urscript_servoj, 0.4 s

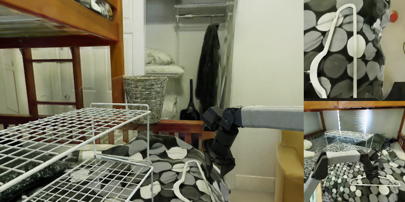R joints 1 127 117 -52 11 29, 511 -3 123, 46 -18 -87, -49 -87 -8, 43. Camera 58 520 512, 85 -50 -18, -50 -86 0
servoj([0.0156, 2.2241, 2.0501, -0.9139, 0.1893, 0.5047])
rq_move(106)

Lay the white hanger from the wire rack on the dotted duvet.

servoj([0.0130, 2.2321, 2.0382, -0.9094, 0.1841, 0.5049])
rq_move(103)
